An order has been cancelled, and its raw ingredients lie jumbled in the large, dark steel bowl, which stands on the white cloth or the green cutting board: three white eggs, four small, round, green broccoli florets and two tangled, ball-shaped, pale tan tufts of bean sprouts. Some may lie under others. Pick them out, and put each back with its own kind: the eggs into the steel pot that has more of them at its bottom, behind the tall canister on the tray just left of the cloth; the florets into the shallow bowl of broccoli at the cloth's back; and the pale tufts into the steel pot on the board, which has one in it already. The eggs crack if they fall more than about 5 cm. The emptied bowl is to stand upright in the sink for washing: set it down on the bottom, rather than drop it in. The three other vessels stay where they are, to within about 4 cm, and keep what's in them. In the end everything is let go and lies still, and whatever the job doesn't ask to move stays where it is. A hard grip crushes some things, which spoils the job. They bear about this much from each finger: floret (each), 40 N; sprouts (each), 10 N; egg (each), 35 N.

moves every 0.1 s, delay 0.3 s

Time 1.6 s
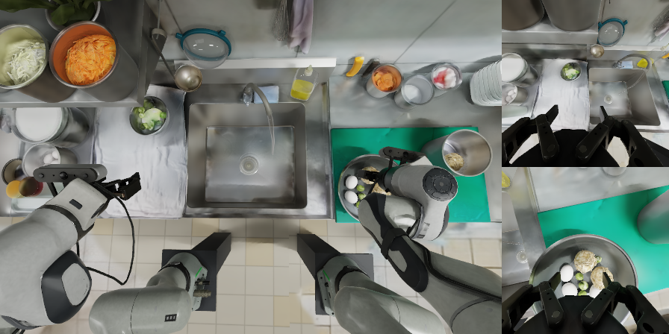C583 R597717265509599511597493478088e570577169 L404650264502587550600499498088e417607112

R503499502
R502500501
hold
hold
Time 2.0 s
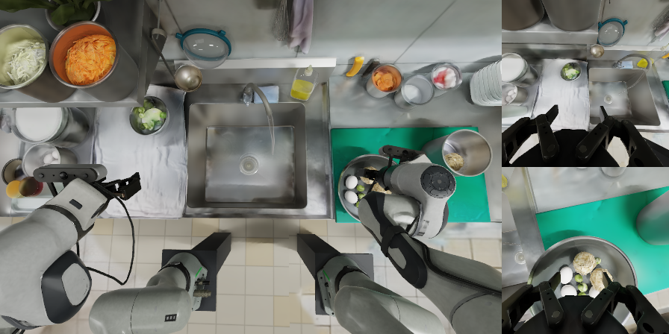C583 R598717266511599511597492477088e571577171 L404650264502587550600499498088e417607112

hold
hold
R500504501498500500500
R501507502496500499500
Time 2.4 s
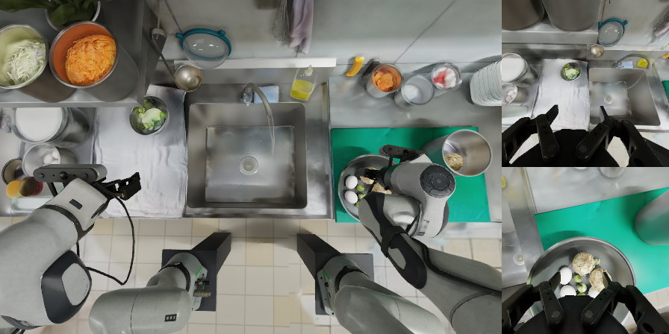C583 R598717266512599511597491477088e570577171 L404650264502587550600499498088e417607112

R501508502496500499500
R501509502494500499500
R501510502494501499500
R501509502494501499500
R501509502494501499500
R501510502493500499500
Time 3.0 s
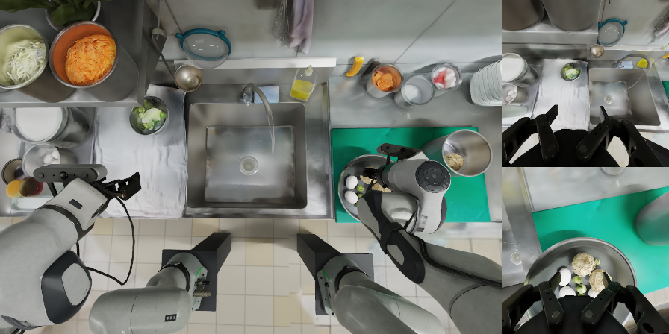C583 R598719267513599508597489477088e571577174 L404650264502587550600499498088e417607112

R501508501494500499500
R501509501495500499500
R502509500497500500500
R502509499
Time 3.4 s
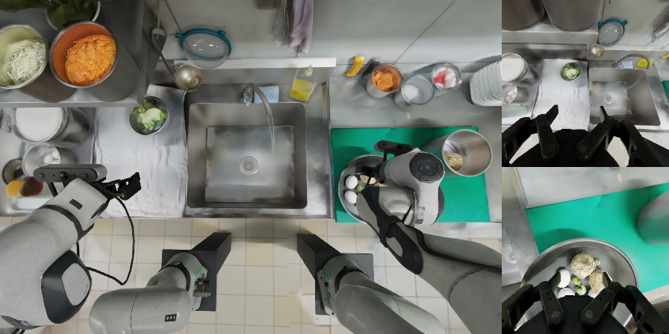C583 R599722267515599503596486478088e572577179 L404650264502587550600499498088e417607112

R502509498
R502509499
R502509500
R501510501
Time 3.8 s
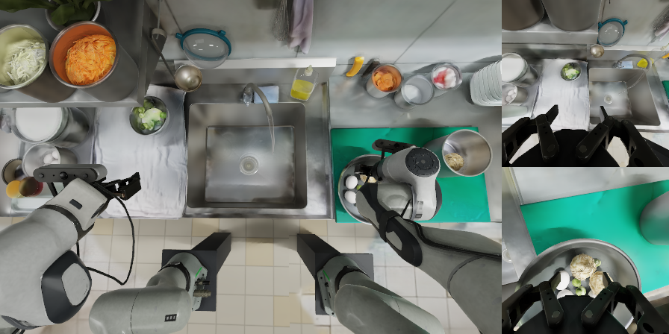C583 R599724268515599500596485478088e573578183 L404650264502587550600499498088e417607112

R501510501
R501510501
R502510501
R502510501
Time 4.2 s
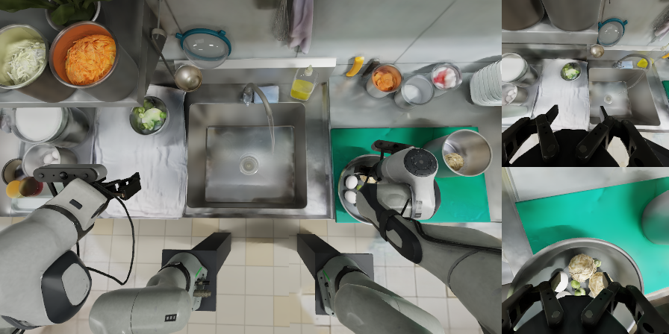C583 R599727267515599499596485478088e574578185 L404650264502587550600499498088e417607112

R502510501
R502510501
R502510501
R502510501
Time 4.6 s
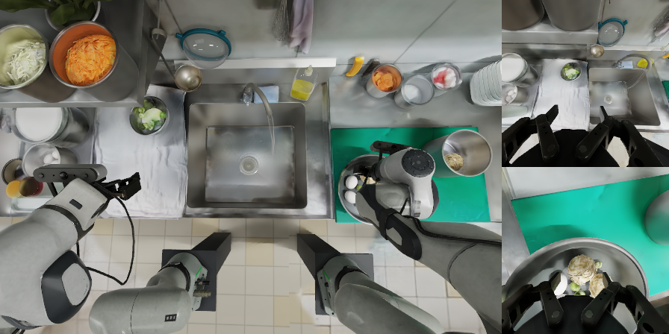C583 R600729267515599499596485478088e575578188 L404650264502587550600499498088e417607112

R502510501
R503510500
R503510500
R503510500
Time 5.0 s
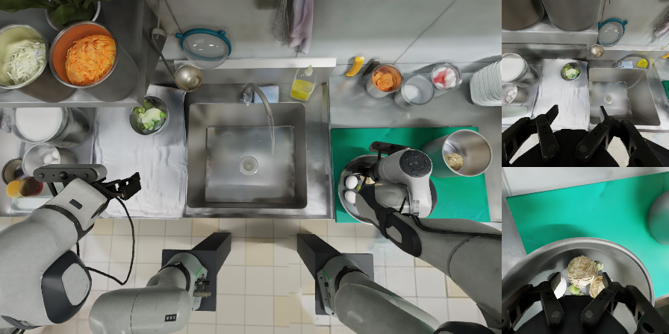C583 R600732267515599499596485478088e577579191 L404650264502587550600499498088e417607112

R504510500
R504509500
R504507500
R503504501
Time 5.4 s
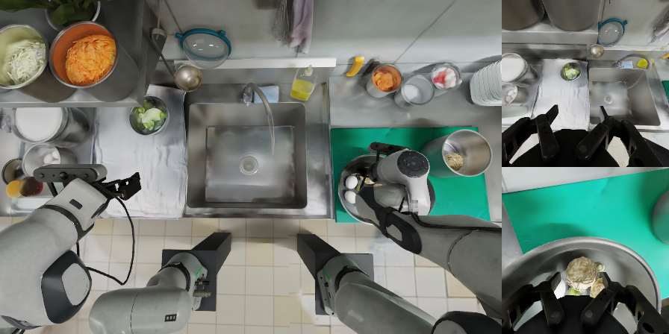C583 R600735267515599499596485478088e578580194 L404650264502587550600499498088e417607112

R503502501
R503501500
R503500500500501500468
R502500499500501500468
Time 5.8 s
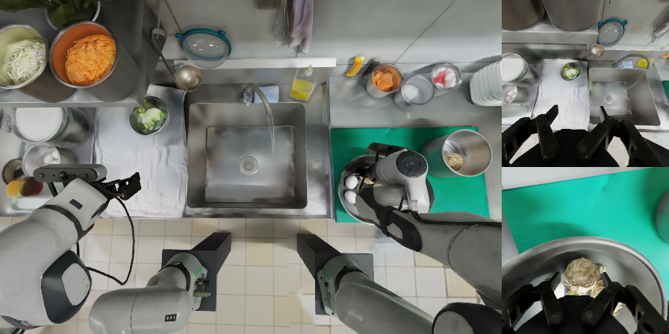C583 R600737267515599499596485478088e579581196 L404650264502587550600499498088e417607112

R502500500500500500468
R500501500500500500483
hold
hold
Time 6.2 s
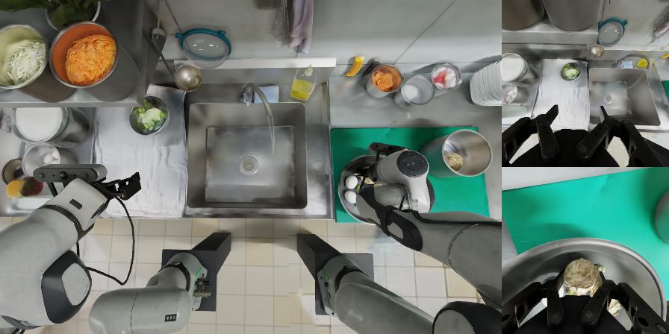C583 R601737268515599499596485478073e579581196 L404650264502587550600499498088e417607112

R498497500
R498494500
R497492500
R497489500
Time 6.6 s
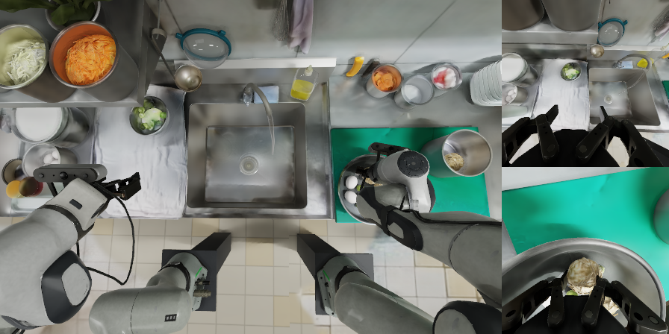C583 R601737267515599499596485478056e579581196 L404650264502587550600499498088e417607112

R497487499
R497485498
R497483497
R496480496
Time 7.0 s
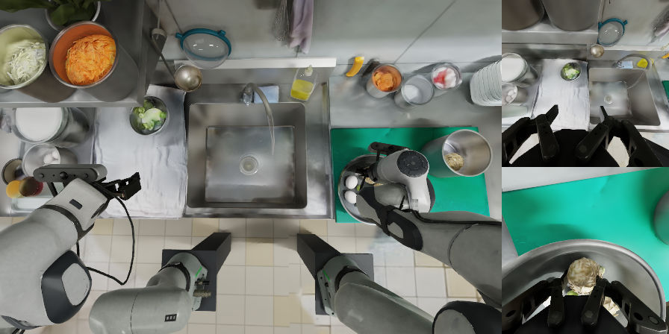C583 R601736268515599499596485478056e579581196 L404650264502587550600499498088e417607112

R496479496
R496477495
R495477495
R495478494
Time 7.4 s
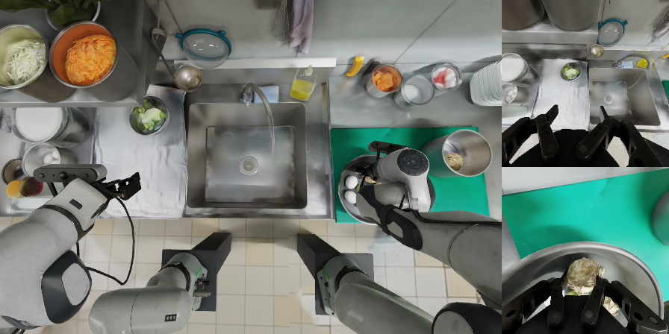C583 R601735269515599499596485477056e579580195 L404650264502587550600499498088e417607112

R495481494
R495484494
R495486493
R495488493
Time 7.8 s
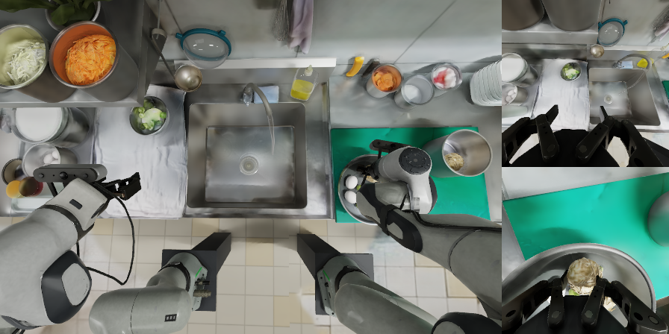C583 R601732269516599499596484477056e578580193 L404650264502587550600499498088e417607112

R495488493
R495488493
R495489494
R496491495
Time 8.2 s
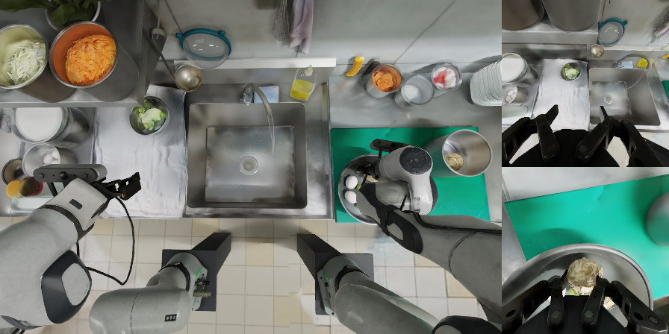C583 R601732269516599499596484477056e577579192 L404650264502587550600499498088e417607112

R497494496
R499497497
hold
R501502501
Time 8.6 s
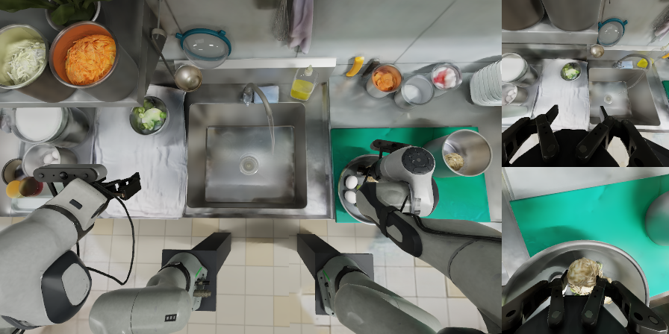C583 R600729268515599499596485478056e576579189 L404650264502587550600499498088e417607112

R501503502
R501503502
R501503502
R501503502
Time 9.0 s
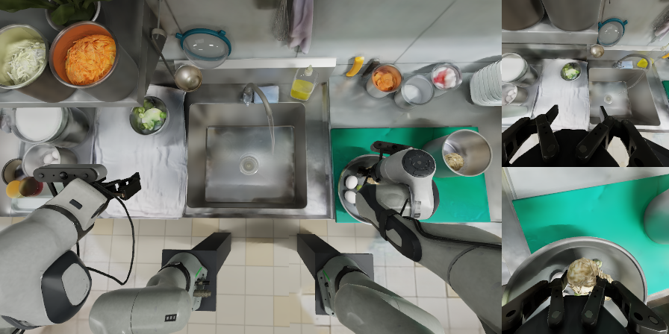C583 R599728267515599499596485478056e575578187 L404650264502587550600499498088e417607112

R501503502
R501503502
R501503502
R501503502
R501503502
R501502502
R501502503
R501501503
R501500503
R501500502
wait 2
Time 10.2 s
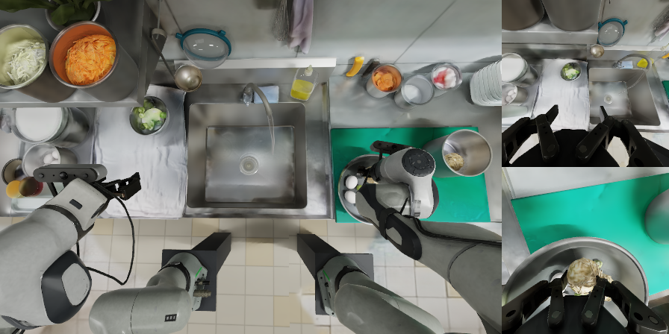C583 R600729267515599499596485478056e575578188 L404650264502587550600499498088e417607112

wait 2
R498489499
R496478499
R497457500
R498437498
R516426498499491503500
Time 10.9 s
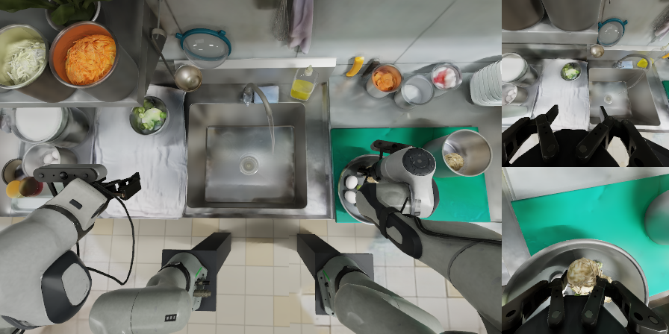C583 R600729268515599499596485478056e575578188 L404650264502587550600499498088e417607112

R532422498498483507500
R555435497494476515500
R570450499489474522500
R578463503489473526500
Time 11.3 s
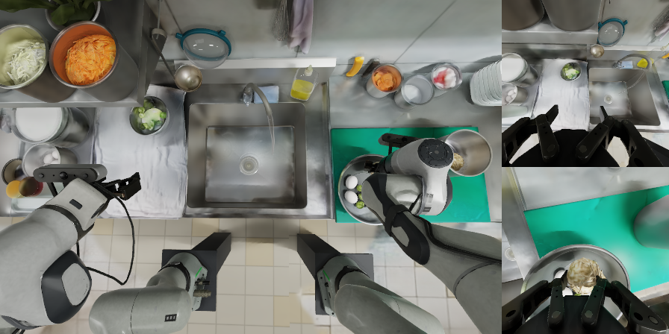C583 R601718270514599498597486479056e573577181 L404650264502587550600499498088e417607112

R583472510490473529500
R586480516499473524500
R588483519507473520500
R587483518517472510500
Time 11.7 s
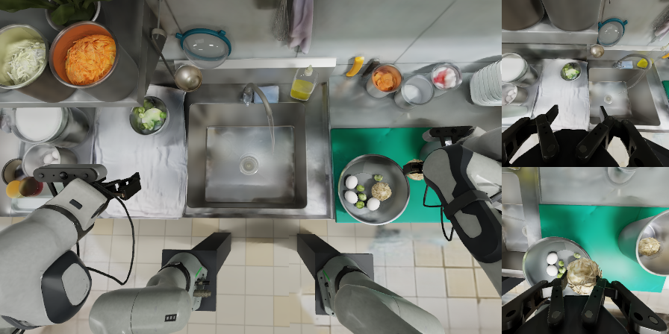C583 R623697268494599492599506509056e577578178 L404650264502587550600499498088e417607112

R585477515525472503500
R577474513527472498500
R571473512528473496500
R554484512521478496500
